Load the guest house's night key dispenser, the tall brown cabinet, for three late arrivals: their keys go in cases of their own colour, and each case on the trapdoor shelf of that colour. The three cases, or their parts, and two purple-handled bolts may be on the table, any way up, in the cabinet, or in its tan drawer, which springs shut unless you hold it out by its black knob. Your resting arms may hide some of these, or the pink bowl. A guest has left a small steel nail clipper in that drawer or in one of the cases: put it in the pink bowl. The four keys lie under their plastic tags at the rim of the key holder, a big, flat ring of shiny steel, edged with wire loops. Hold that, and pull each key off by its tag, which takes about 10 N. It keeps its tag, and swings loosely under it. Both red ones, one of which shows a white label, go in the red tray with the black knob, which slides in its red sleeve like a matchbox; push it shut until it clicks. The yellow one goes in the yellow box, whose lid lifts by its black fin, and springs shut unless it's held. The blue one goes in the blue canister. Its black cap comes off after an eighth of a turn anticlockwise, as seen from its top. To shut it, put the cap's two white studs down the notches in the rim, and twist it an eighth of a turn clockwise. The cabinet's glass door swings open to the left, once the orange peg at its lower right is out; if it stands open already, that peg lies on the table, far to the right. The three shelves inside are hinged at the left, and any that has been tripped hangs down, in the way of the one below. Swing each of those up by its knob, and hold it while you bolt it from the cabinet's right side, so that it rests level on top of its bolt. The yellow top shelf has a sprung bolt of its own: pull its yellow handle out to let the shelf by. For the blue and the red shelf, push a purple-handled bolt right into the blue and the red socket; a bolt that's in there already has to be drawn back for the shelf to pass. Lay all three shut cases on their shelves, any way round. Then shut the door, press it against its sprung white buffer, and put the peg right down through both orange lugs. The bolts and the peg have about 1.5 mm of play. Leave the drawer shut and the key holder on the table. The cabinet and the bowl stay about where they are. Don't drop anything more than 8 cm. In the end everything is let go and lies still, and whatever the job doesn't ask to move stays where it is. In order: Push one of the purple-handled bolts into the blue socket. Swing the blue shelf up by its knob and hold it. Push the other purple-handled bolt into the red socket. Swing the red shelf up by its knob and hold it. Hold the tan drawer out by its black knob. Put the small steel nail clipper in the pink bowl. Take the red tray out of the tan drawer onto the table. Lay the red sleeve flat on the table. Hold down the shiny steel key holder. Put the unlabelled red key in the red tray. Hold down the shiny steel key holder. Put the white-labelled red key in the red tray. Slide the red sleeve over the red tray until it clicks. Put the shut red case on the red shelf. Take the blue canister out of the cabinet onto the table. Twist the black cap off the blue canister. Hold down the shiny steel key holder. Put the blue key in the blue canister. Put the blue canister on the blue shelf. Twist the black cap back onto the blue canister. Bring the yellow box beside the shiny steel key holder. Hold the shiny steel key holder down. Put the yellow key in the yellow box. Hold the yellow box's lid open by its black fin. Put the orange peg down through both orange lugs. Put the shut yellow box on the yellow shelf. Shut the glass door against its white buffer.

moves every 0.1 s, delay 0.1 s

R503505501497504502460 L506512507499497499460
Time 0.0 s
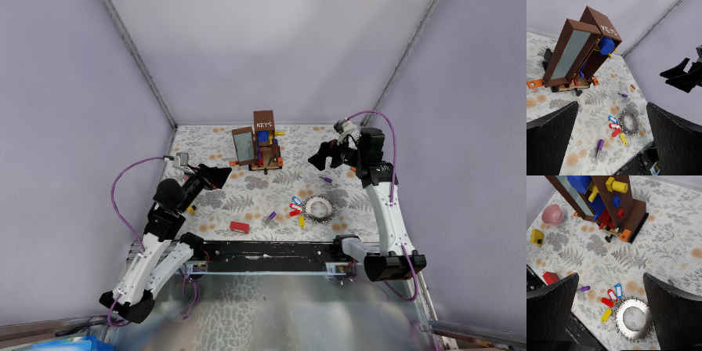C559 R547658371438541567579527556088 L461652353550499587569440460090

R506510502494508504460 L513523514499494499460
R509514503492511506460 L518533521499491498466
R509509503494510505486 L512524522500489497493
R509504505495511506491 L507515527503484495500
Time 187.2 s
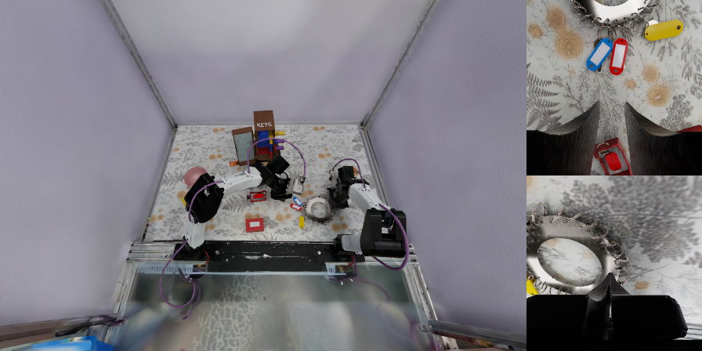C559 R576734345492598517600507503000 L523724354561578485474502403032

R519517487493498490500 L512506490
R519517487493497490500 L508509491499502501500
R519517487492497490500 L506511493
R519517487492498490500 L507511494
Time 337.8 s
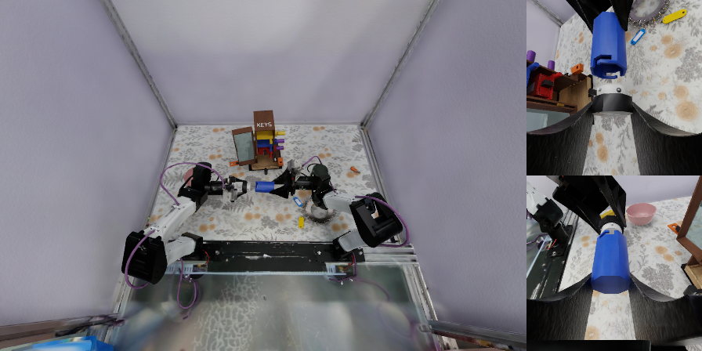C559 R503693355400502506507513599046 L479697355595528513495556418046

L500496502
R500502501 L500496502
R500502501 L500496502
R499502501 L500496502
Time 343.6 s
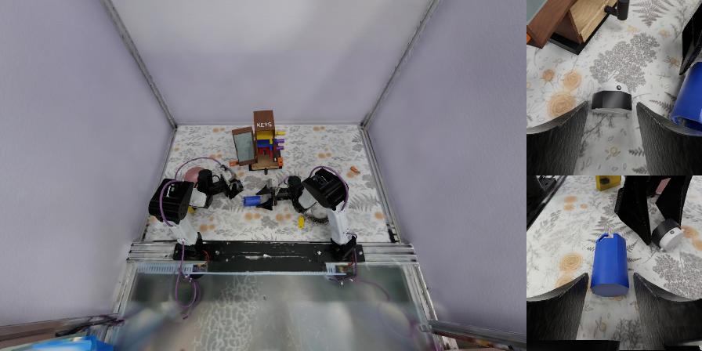C559 R486728356401509496496500600062 L466732378580533550553501415063

L499503498
L499503498
L499503498
L499503498
L499503498
L499503498
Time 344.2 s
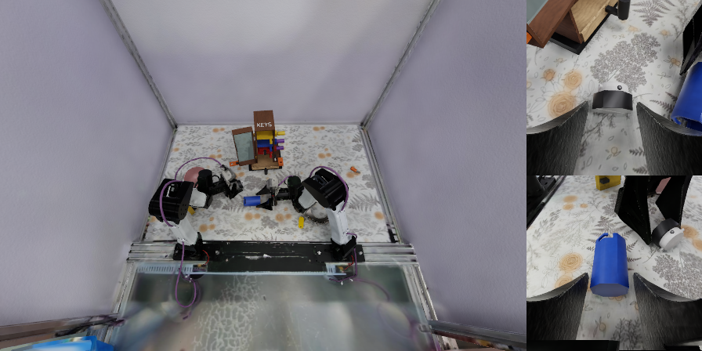C559 R486729356401510496496500600062 L466732378580533551554501416063

L500503498
L500503498
L500502498
L500502498
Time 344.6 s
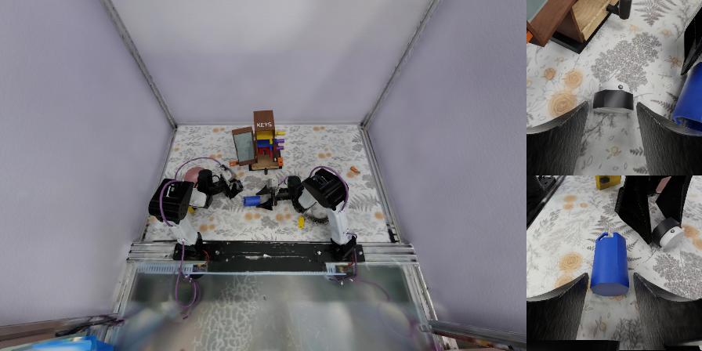C559 R486729356401510496496500600062 L466732378579533551554500416063

L500502497
R501501500 L500502497
R512491499499500499500 L495488494
R523482497498500498500 L489474491
R530470498 L484458491502500500500
R533459497 L484449491504502500500
R535470495497503496460 L492467491502504500500
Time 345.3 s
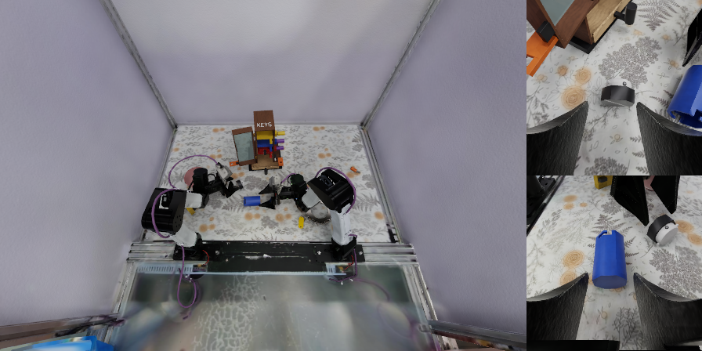C559 R490724357401511498498502600062 L461724378577533555558501418063

R539490489491508489460 L500485492499506500500
R543507485486512484460 L517494488498514503500
R545514487484515481476 L531493482499521505500
R547516491483517480480 L541486481502527507500
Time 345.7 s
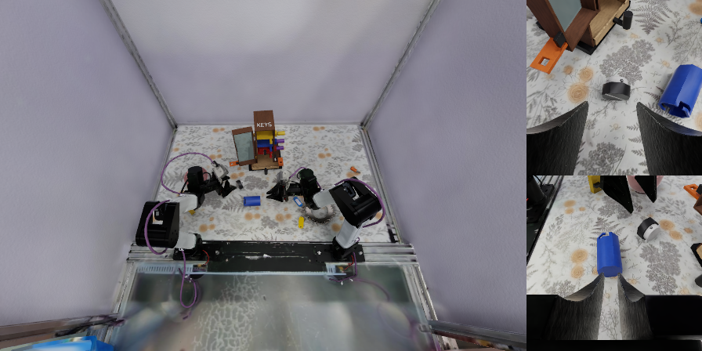C559 R500716356402517506506504600012 L460720375578535552556500417063

R549519491482518479495 L546484477503530508500
R548517492483519480500 L544485476503530508500
R547514493484519480500 L541487475502530508500
R548515492483518480500 L541488474501530508500
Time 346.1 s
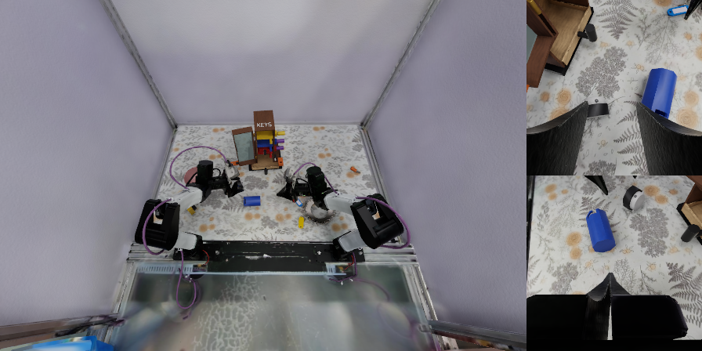C559 R512716357408534520525512596000 L472717370585541533534505406063

R549515491483519480500 L540489473500530508500
R549513492484519480500 L542492474500530508500
R548511491485518481500 L543494474500530508500
R548509491485518481500 L545498477500530508500
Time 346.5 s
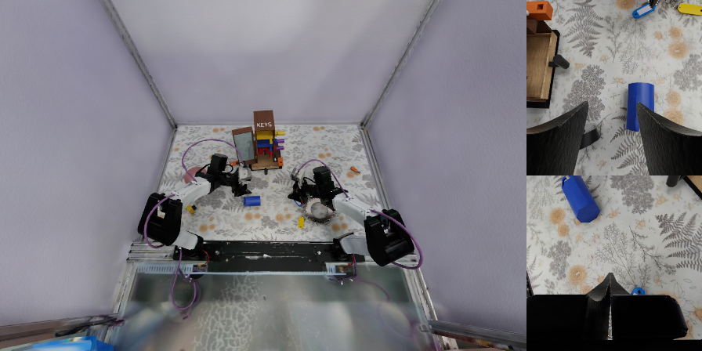C559 R525719356421554529545519587000 L484714365587549511508508401063

R548509491485518481500 L546500479500530508500
R535506491489513486500 L532500485500522505500
R533505491490513487500 L531502488500521505500
R534504491490513487500 L533503488501521505500
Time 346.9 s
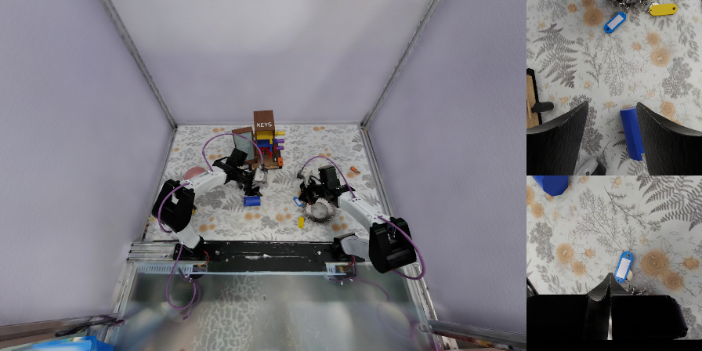C559 R536721354436570533561520576000 L497715361582556489482507402063

R530501495492512489500 L532501492501519504500
R532501496492513488500 L538503490501521504500
R533502494491514487500 L537506490501521506500
R530502494491513489500 L533504494501518505500
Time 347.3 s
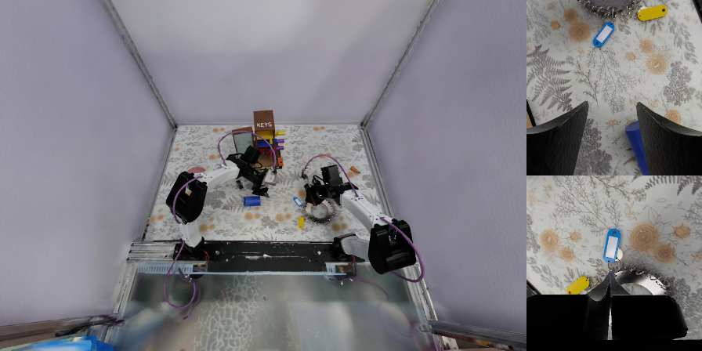C559 R545723353449580532572518568000 L507717361576560475465507407063

R533502494490514488500 L534506493501519506500
R535503493489515488500 L534507488500521507500
R531504493490514489500 L532504490500519506500
R533504492490515488500 L533507488500521506500
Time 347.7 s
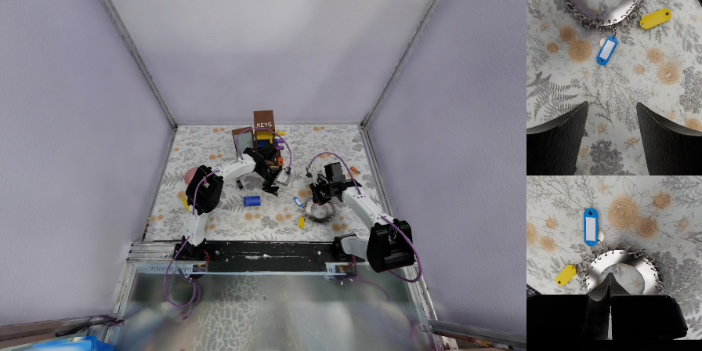C559 R554723353463588531581513558000 L519720363568564465450506414063

R533504491490515488500 L531509487499521507500
R530502493491514489500 L526507489499518506500
R531502493491515489500 L517513487498515506500
R529502492491514489500 L505516483496512506500
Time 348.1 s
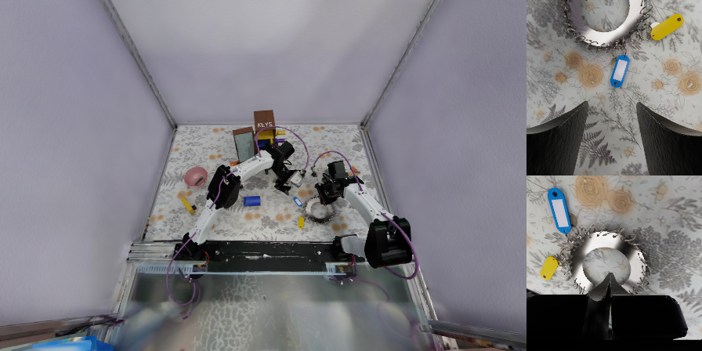C559 R563724351477593528588507547000 L531723364559568456436507424063

R528502492491514490500 L503515485497510505500
R522501493493511492500 L503512487497508503500
R516504494495509494500 L502505487498506502500
R511507495496507496500 L502498488498505501500
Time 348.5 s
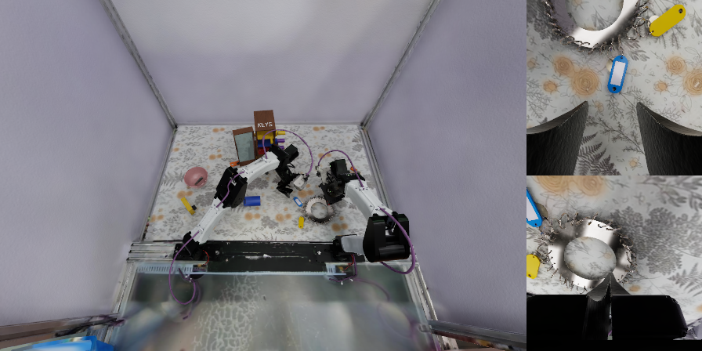C559 R569725350489597523592502538000 L533729363553569451431502428063

R509509496497506497500 L502495489499504500500
R508510496497506498500 L503494490499504499500
R508511496498506499500 L502496490499504500500
R508512496498506499500 L502496490499504500500
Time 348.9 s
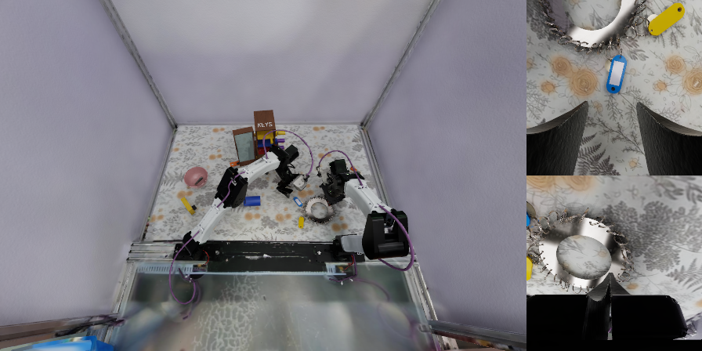C559 R571727350492598521593500536000 L532729362552570451430502428063

R507513495498505499500 L502496490498503500500
R505512494498504499500 L503496490498503499500
R504510493498504499500 L503496490498503499500
R503508494498504500500 L503496489498504499500
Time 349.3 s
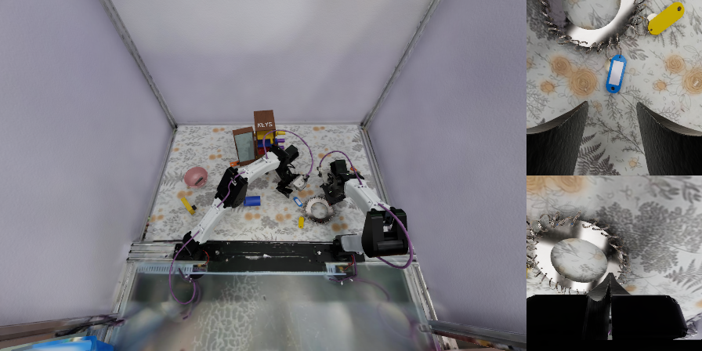C559 R572728351494598521594499535000 L532729362552570451430502428063

R503507493498504500500 L503496489498504499500
R503507493498504500500 L503496489498504499500
R503507493498504500500 L503496489498503499500
R502507493498503500500 L503496489498503500500
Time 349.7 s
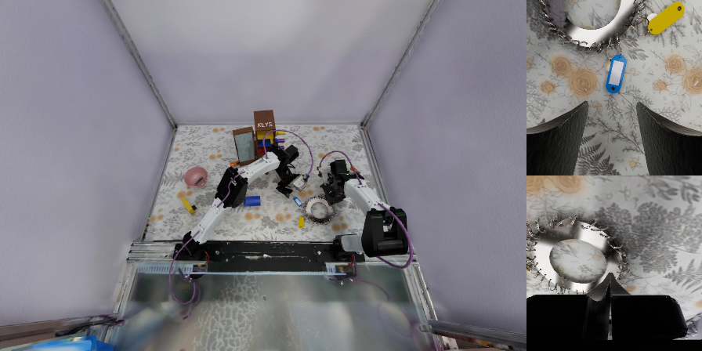C559 R572728351494598521594498534000 L532729362552570451430502429063

R502507493498503500500 L503496489498503500500
R502507492498503500500 L503496488498503500500
R502507492498503500500 L503496489498503499500
R502507492498503500500 L503496489498503499500
R502507492498503500500 L503496489498503500500
R502507493498503501500 L503496488498503500500
R502505494498503501500 L502496488498503500500
R502502497 L503496490498503500500
L502496490498503500500
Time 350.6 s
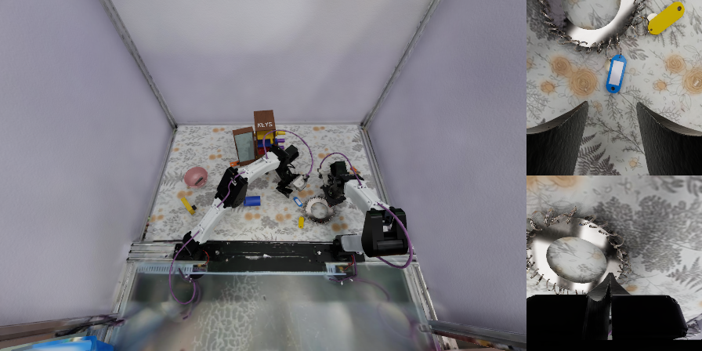C559 R573730349495598520594499533000 L532729362552570451430502429063

L503496489498503500500
L503496489498503499500
L503496489498503500500
L503496490498503500500
L503496489498503500500
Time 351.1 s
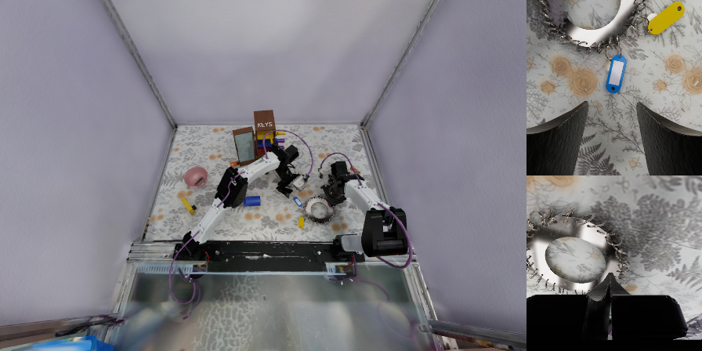C559 R573730349495598519595499532000 L532729362552570451430502429063

L503496490498503499500
L503496490498503500500
L503496490498503500500
L503496489498503500500
R497505498 L503496489498503500500
R494510495501499500500 L503496489498503500500
R495513491499499500500 L503496490498503500500
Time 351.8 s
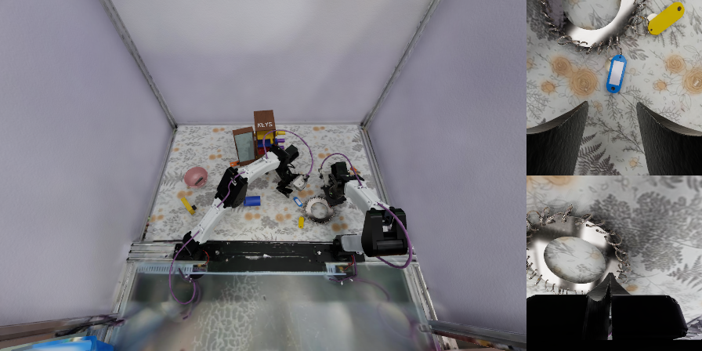C559 R573731348495598519595499531000 L532729362552570451430502429063

R496512491498499499500 L502496490498503500500
R497506496 L502497491498503499500
R498506495498499499500 L502498492498503499500
R499508493497499500500 L502498492498503499500
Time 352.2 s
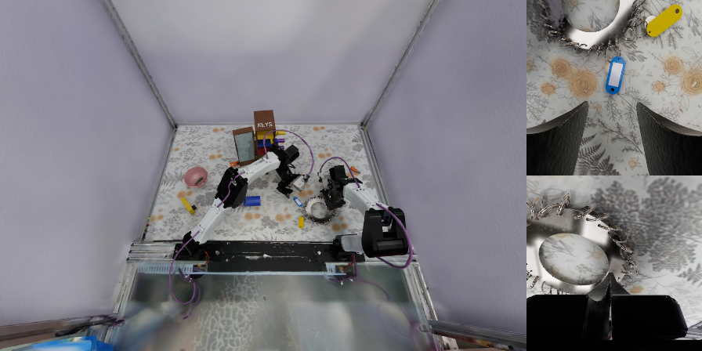C559 R573734346495598517595499531000 L533729362552570451430502429063

R499510490496499500500 L502498492498502499500
R499510490496499500500 L502498492
R499511488494498500500 L502498492
R499513485493499499500 L501499492
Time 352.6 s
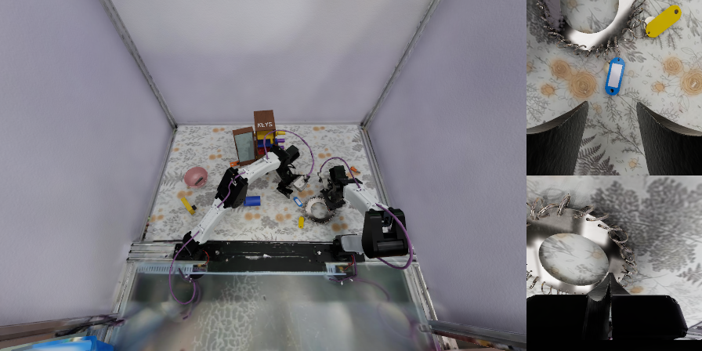C559 R573734346495598518595499531000 L533729361551570450429502429063

R499515483492499499500 L501498492498502500500
R500516482491499499500 L501498491498502500500
R500516482491499499500 L501498491498502500500
R500516482491499499500 L502498492
R500516482491499499500 L501498493
R500516482491499499500 L501498493
R500516482491499499500 L501498493
R500516482491499499500 L502498492
R500516482491499499500 L502498492
R500516482491499499500 L502498492
R500516482491499499500 L501498493
R500516482491499499500 L501498493
R500516482491499499500 L501498494
R500516482491499499500 L501498494
R500516482491499499500 L501498494
R500516482491499499500 L501498494
R500516482491499499500 L501498494
R500516482491499499500 L501498494
R500516482491499499500 L501498494
R500516482491499499500 L501498495
R500516482491499499500 L500498495
R500516482491499499500 L500498496
R500516482491499499500 L500498495
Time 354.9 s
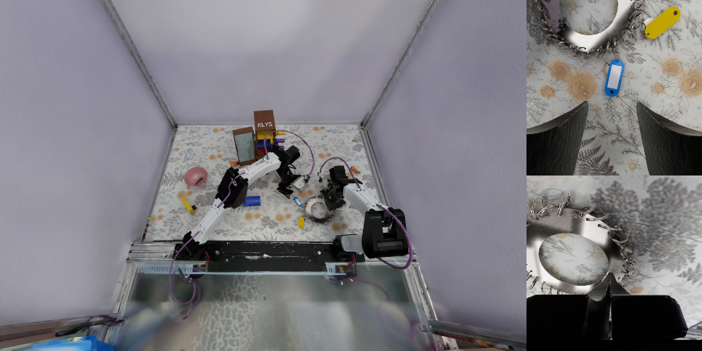C559 R573734346495598518595499531000 L533729361551570450429502430063

R500516482491499499500 L500498495
R500516482491499499500 L500498495
R500516482491499499500 L500498496
R500516482491499499500 L500498495
R500516482491499499500 L502494489
R500516482491499499500 L504491483
R500516482492499499500 L504489480498499500500
R500516482491499499500 L506482481
R500516482491499499500 L508474487501498496500
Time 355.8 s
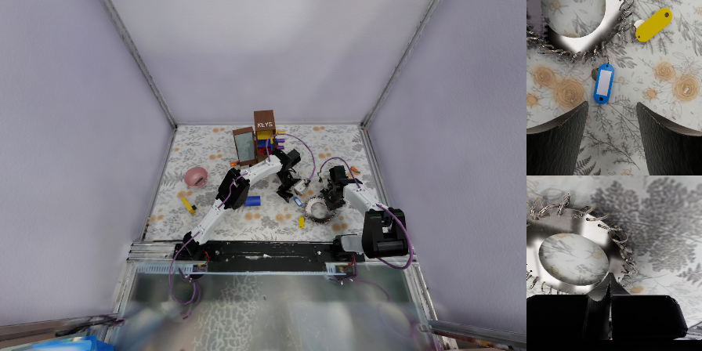C559 R573734346495598518595499531000 L532732356547570447428496431063

R500516482491499499500 L509474494502498495500
R500516482491499499500 L507481498502498495500
R500516482491499499500 L505489499501498496500
R500516482491499499500 L504493498501498497500
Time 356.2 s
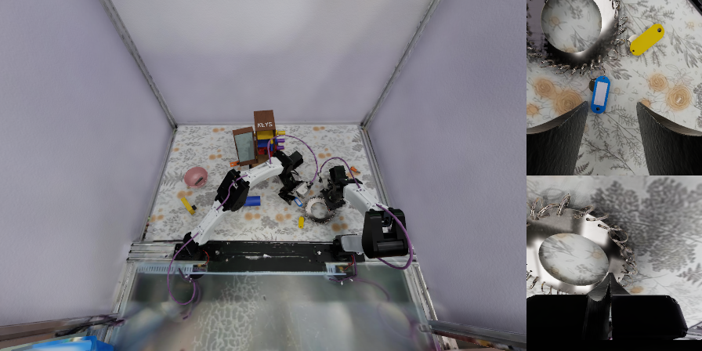C559 R573734346495598518595499531000 L534730353548570447428497431063

R500516482491499499500 L505492497501498496500
R500516482491499499500 L506487499502498496500
R500516482491499499500 L506483500502499495500
R500516482491499499500 L507480501502499495500
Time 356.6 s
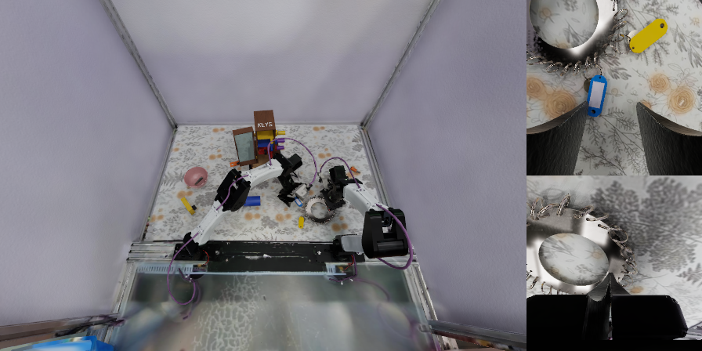C559 R573734346495598518595499531000 L533734353548570447429496430063

R500516482491499499500 L506479501502499495500
R500516482491499499500 L505479500502499495500
R500516482491499499500 L505479500502499496500
R500516482491499499500 L505480500502499496500
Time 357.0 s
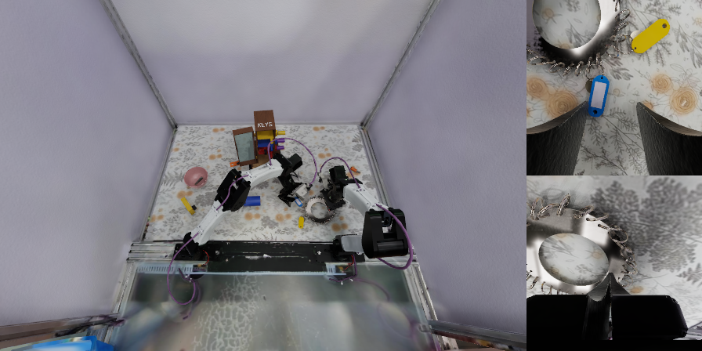C559 R573734346495598518595499531000 L534734353549570448429497430063

R500516482491499499500 L504480499502499496500
R500516482491499499500 L504480500502499496500
R500516482491499499500 L504480500502499496500
R500516482491499499500 L504481500501499496500
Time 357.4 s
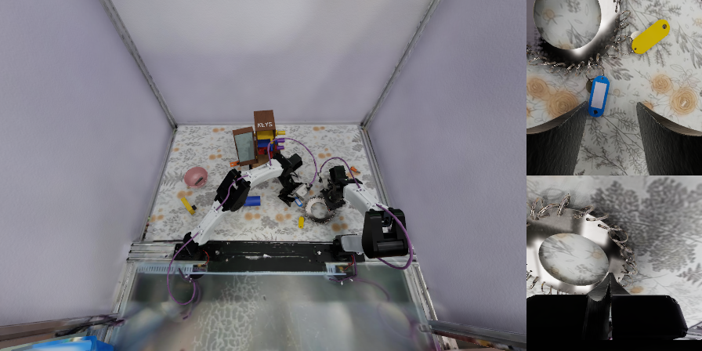C559 R573734346495598518595499531000 L534733353549570448429497430063

R500516482491499499500 L504481500501499496500
R500516482491499499500 L504481500501499496500
R500516482491499499500 L504481499501500496500
R500516482491499499500 L505481499501500496500
R500516482491499499500 L504482499501500497500
R500516482491499499500 L504483499501500497500
R500516482491499499500 L504484499501499497500
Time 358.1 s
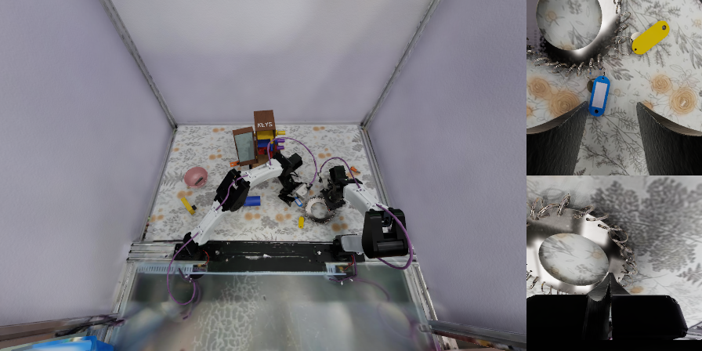C559 R573734346495598518595499531000 L534733353549570448429498430063

R500516482491499499500 L504484500501499497500
R500516482491499499500 L504484500501499497500
R500516482491499499500 L503484500501500497500
R500516482491499499500 L504485500501500497500
R500516482491499499500 L504485500501500497500
R500516482491499499500 L504485500501500497500
R500516482491499499500 L504485500501500497500
R500516482491499499500 L504485500501500497500
R500516482491499499500 L504485500501500496500
R500516482491499499500 L504485500501500496500
R500516482491499499500 L504485500501500497500
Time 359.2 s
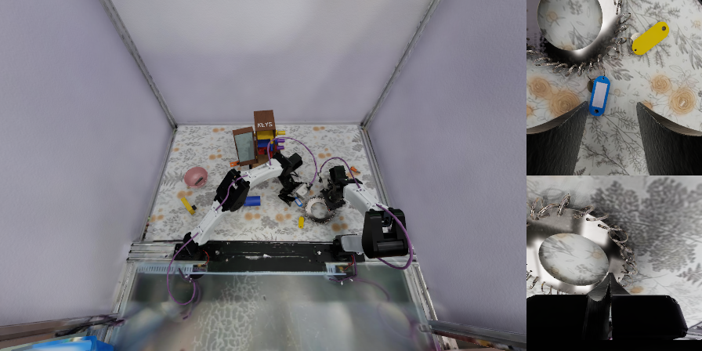C559 R573734346495598518595499531000 L534732353549570448429498429063

R500516482491499499500 L503487499501500497500
R500516482491499499500 L503489499
R500516482491499499500 L503489499
R500516482491499499500 L503489499
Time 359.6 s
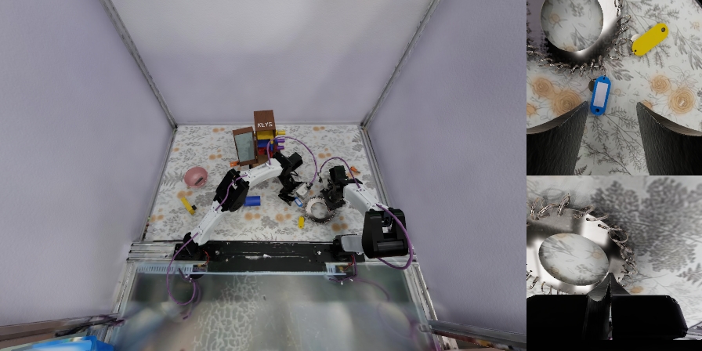C559 R573734346495598518595499531000 L534731353550570449429498429063

R500516482491499499500 L503490499
R500516482491499499500 L502490500
R500516482491499499500 L502490500
R500516482491499499500 L502490500
R500516482491499499500 L503490499
R500516482491499499500 L503490499
R500516482491499499500 L503491499
R500516482491499499500 L502493500
R500516482491499499500 L502494500
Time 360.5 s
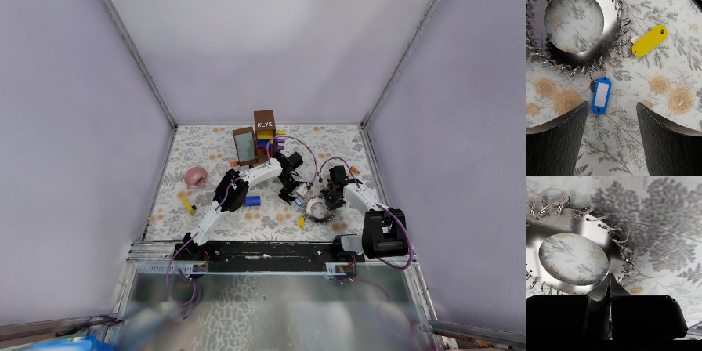C559 R573734346495598518595499530000 L534730353550570449429499429063

R500516482491499499500 L502494500
R500516482491499499500 L502494499
R500516482491499499500 L502494499
R500516482491499499500 L502494499
R500516482491499499500 L502494499
R500516482491499499500 L502494499
R500516482491499499500 L502494499
R500516482491499499500 L502495500
R500516482491499499500 L501496500
R500516482491499499500 L501498499
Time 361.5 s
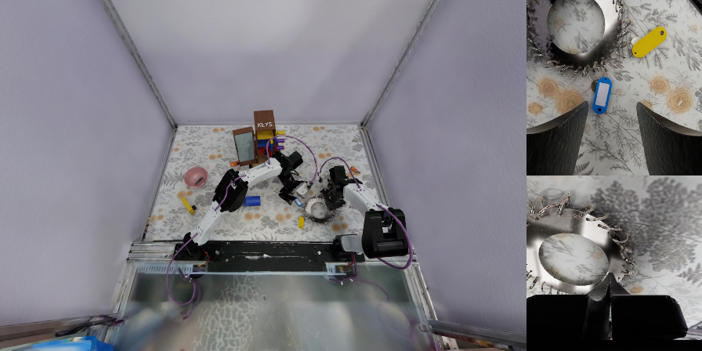C559 R573734346495598518595499530000 L534729353551570449429500429063

R500516482491499499500
R500516482491499499500
R500516482491499499500 L501507499
R500516482491499499500 L502516500
R500516482491499499500 L501520499
R500516482491499499500 L501520500
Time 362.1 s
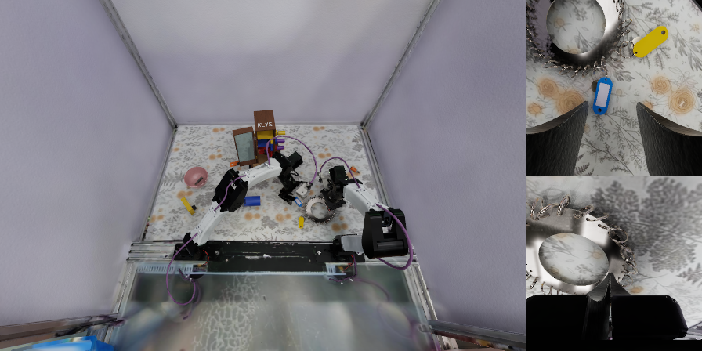C559 R573734346495598518595499530000 L535730353551570450429501429063

R500516482491499499500 L501519500
R500516482491499499500 L501519500
R500516482491499499500 L500521499
R500516482491499499500 L500523498
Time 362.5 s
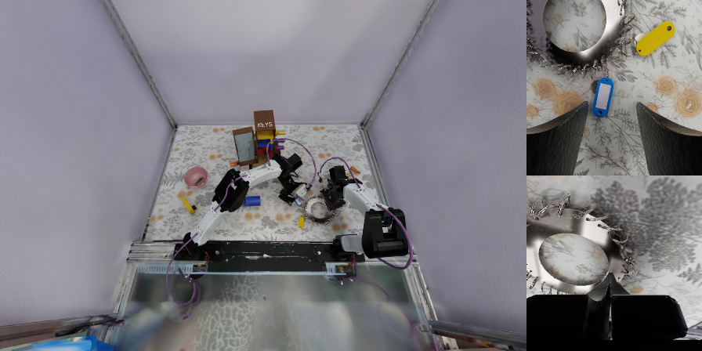C559 R573734346495598518595499530000 L535733353552569450429502429063

R500516482491499499500 L497519499
R500516482491499499500 L495516500
R500516482491499499500 L496514503
R500516482491499499500 L500512505
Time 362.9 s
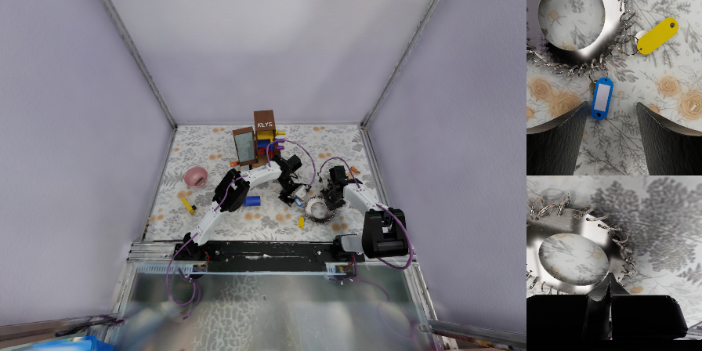C559 R573734346495598518595499530000 L535735353552569450429503429063

R500516482491499499500 L500511505
R500516482491499499500 L500512505
R500516482491499499500 L498516503497500502460
R500516482491499499500 L496519502497500503460
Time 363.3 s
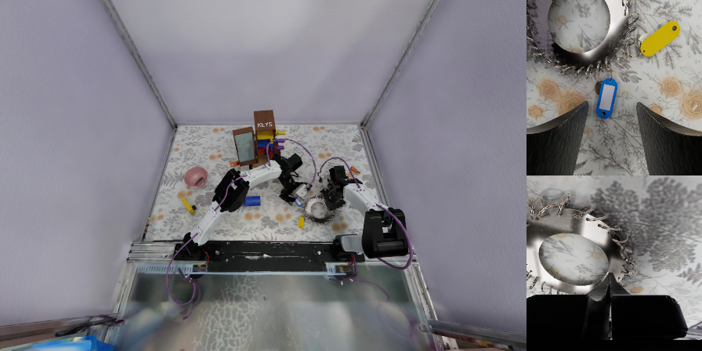C559 R573734346495598518595499530000 L536733354553569451429504429057

R500516482491499499500 L496519502497500503460
R500516482491499499500 L496519502497500503475
R500516482491499499500 L496519502497500503480
R500516482491499499500 L496519502497500503494
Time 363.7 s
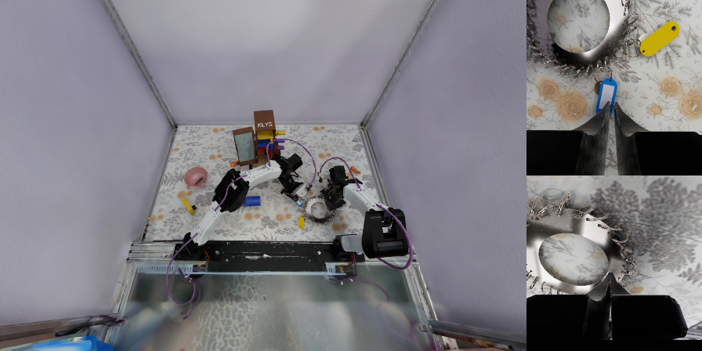C559 R573734346495598518595499530000 L536733354553569451429504429003

R500516482491499499500 L496519502497500503500
R500516482491499499500 L496519502497500503500
R500516482491499499500 L496517502497500503500
R500516482491499499500 L496513503
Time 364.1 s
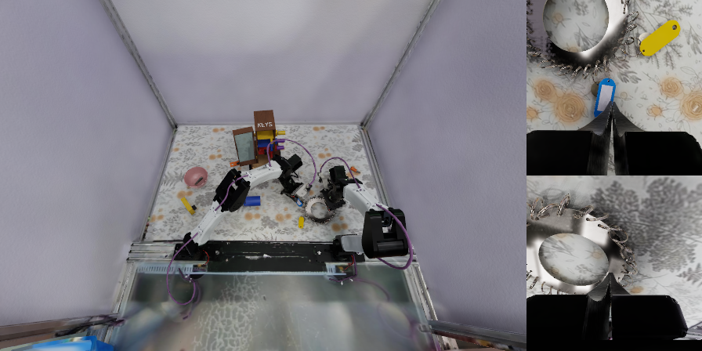C559 R573734346495598518595499530000 L536734354553568450429502429000

R500516482491499499500 L496513502
R500516482491499499500 L495510499500493502500
R500516482491499499500 L494507497500486502500
R500516482491499499500 L493505494501480502500
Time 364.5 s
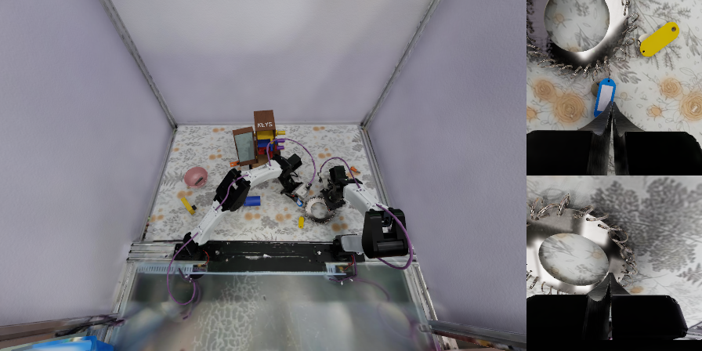C559 R573734346495598518595499530000 L536735354555566449431501428000

R500516482491499499500 L494502494502477504500
R500516482491499499500 L497500496503474504500
R500516482491499499500 L500498498503473503500
R500516482491499499500 L501498497503472502500
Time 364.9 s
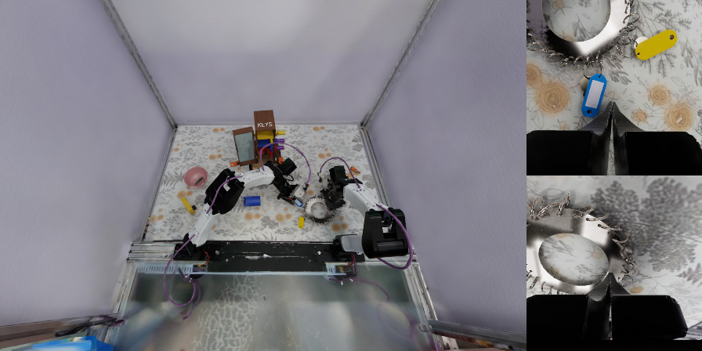C559 R573734346496598518595499530000 L532735351562566459446498416000

R500516482491499499500 L502498498503471501500
R504516482491499499500 L496498502503478501500
R508516481491500499500 L490498506503484501500
R511516481491499499500 L484499508503490501500
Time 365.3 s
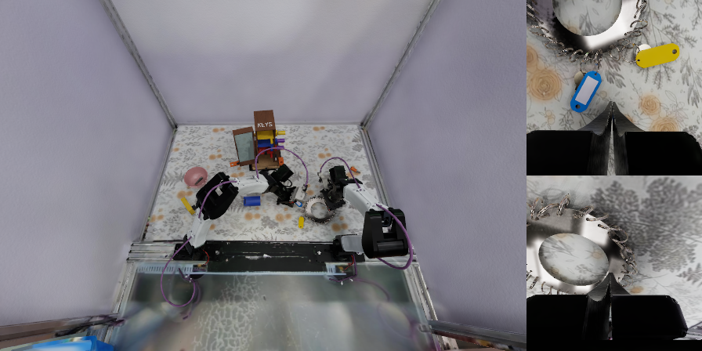C559 R573734346495598518595499530000 L531736348568567472464498407000

R514516480491499499500 L479499508504493502500
R516516480491497498500 L474499508504494502500
R519516480491497496500 L473499509504495502500
R521516480491496494500 L473500509504496502500
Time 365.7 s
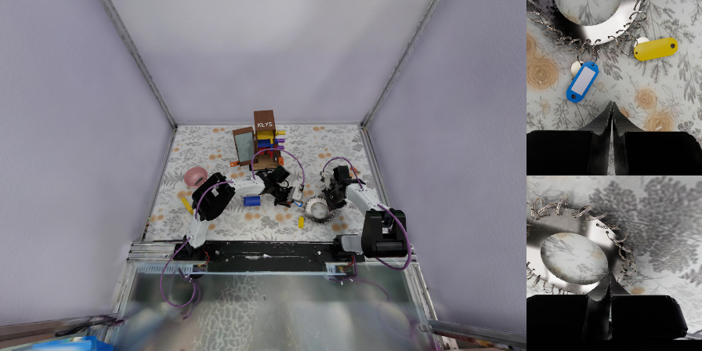C559 R573734346490598518596505528000 L528735348570567474467497406000

R523516479491496492500 L476500508504497502500
R524516479491496491500 L479500507504497502500
R522517479491496491500 L483500505504498502500
R520517479491496490500 L484500504504498502500
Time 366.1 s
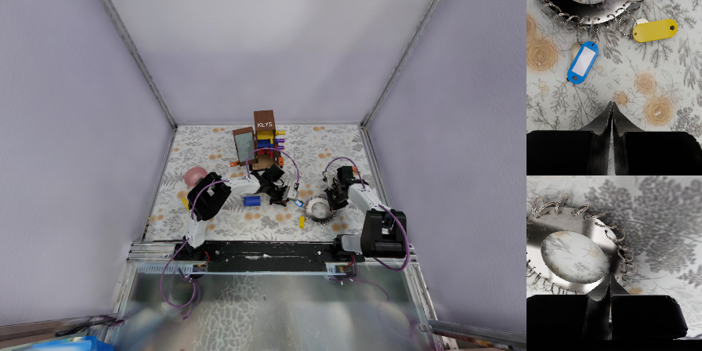C559 R575734346487597519596507528000 L523735349570567475469497405000

R518517479490496490500 L483500504504498502500
R518517479490496490500 L481500504504498502500
R518517479490496490500 L480500504504498502500
R518517479490496490500 L483500504503498502500
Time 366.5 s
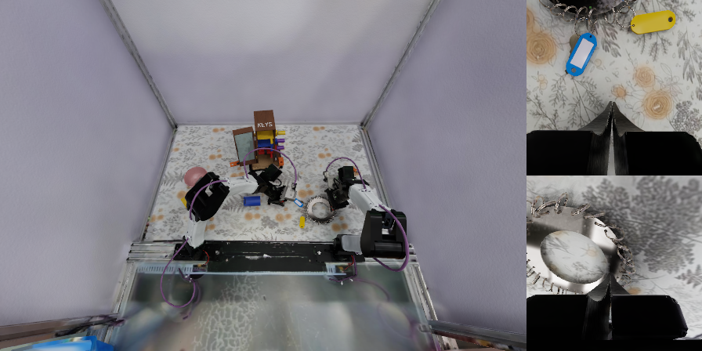C559 R575734346487597519596507528000 L521735350570567476469498405000

R518517479490496490500 L486500503503498502500
R518517479490496490500 L489500503503498502500
R518517479490496490500 L490500502503498503500
R518517479490496490500 L490500502503498503500
